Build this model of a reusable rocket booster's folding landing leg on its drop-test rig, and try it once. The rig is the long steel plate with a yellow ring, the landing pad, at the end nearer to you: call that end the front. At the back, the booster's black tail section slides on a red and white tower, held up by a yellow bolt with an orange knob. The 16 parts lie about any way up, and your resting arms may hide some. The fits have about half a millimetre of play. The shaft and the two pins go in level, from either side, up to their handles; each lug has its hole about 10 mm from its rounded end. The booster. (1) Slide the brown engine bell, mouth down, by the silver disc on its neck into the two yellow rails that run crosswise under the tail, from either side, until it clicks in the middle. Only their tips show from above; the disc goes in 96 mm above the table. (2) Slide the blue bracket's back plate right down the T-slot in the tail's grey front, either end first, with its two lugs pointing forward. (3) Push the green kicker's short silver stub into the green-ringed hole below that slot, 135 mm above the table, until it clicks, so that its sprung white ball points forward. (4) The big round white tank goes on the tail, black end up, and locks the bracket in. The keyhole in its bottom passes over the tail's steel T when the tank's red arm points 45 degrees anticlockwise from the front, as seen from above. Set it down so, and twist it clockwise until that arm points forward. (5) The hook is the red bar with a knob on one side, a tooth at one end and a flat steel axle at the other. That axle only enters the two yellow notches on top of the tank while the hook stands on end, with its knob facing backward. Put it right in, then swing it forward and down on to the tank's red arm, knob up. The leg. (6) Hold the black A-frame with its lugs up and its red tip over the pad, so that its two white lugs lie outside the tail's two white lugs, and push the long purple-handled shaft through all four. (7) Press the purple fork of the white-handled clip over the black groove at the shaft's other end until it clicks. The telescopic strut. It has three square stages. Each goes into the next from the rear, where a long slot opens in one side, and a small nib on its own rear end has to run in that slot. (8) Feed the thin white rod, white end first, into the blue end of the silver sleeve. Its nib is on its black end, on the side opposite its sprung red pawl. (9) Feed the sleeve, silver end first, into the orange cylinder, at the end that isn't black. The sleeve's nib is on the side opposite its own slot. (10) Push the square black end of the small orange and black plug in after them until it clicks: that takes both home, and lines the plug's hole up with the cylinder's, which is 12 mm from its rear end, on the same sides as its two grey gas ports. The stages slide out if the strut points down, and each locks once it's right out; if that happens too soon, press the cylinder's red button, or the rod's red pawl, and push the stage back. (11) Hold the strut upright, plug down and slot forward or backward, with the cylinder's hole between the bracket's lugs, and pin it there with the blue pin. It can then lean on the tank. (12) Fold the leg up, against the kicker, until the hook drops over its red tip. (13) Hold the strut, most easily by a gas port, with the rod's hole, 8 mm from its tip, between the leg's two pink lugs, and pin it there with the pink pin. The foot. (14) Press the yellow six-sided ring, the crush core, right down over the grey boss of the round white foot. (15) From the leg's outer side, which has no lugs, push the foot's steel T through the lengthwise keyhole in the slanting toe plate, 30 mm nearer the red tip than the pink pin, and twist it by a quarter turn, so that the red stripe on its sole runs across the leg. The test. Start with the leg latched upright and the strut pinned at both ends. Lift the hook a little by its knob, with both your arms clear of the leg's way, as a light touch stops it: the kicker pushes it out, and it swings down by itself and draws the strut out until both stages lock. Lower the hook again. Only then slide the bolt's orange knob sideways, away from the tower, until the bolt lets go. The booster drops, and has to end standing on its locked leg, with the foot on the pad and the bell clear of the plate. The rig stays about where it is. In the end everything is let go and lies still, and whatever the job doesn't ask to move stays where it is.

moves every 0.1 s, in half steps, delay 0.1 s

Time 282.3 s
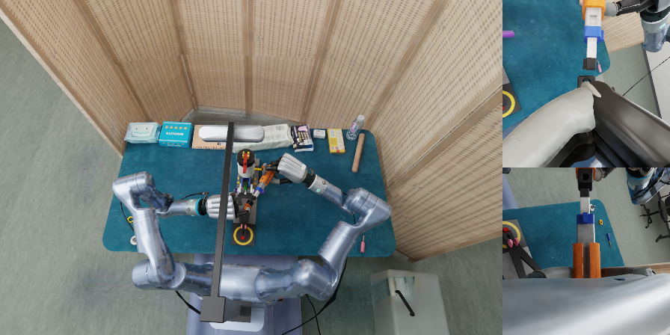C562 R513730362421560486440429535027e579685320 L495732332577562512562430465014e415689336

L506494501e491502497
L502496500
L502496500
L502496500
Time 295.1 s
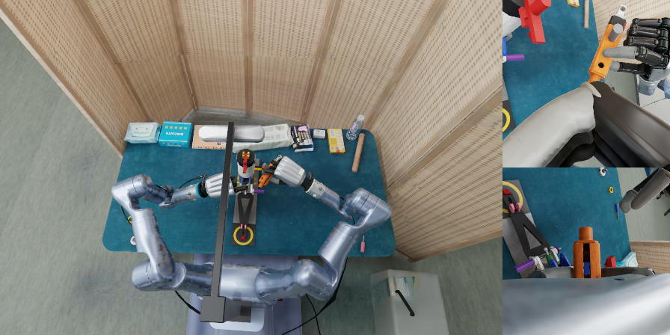C562 R514735364428569508435429527027e579686320 L493731352579558518561422482029e410696336

R501520506520510488490 L456538504481478493500e453548484
R498518502515508491490 L460538503483482495500e453544484
R496518499512508490490 L462534505485482495500
R496522501518510487490 L456542506483478493500
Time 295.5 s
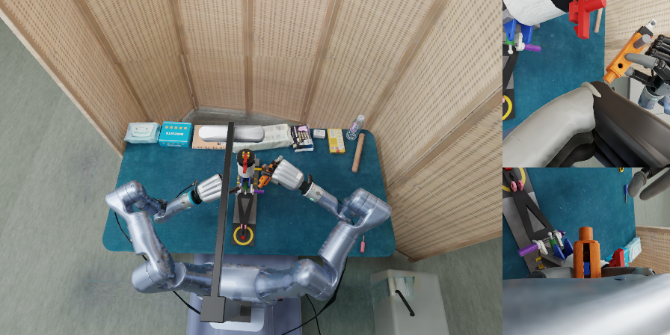C562 R514738366435573522431432523027e580687321 L485739352579558521559419499029e403704333

R496520499514506489490 L460538505485480495500
R494524499514506487490 L458538505485480495500
R492528499520508484490 L452544506483476493500e457550463
R491526495514506489490 L460540505487480496500e459544463
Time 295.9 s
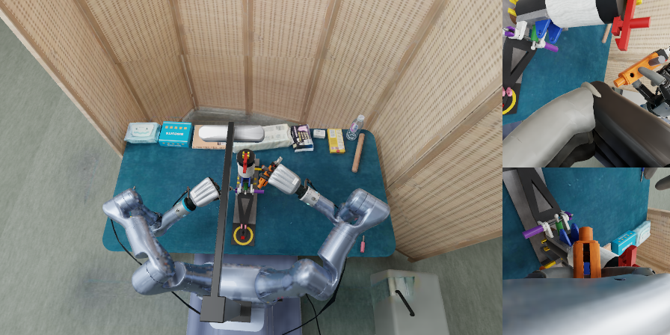C562 R513742367445575537425437518027e579689321 L476747353578557526554418517029e397713329

R489528494512506488490 L461536507489478496500
R485532495518508485490 L452542506487474494500
R485528495514506487490 L458538505487478494500
R483532493514506487490 L458538505487478494500
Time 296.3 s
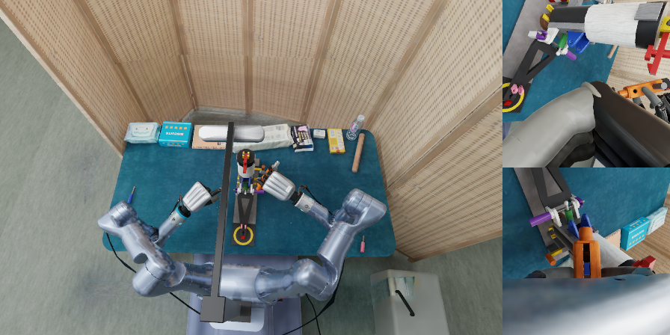C562 R511749366456575549419443514027e579693323 L467756354575557533547418534029e390722322

R479536494518506485490 L450542507487474494500e471540450
R480532491510504488490 L458536505489480496500e471532452
R479532494514504487490 L459536509489478496500
R474540492519506482490 L453542508487472494500
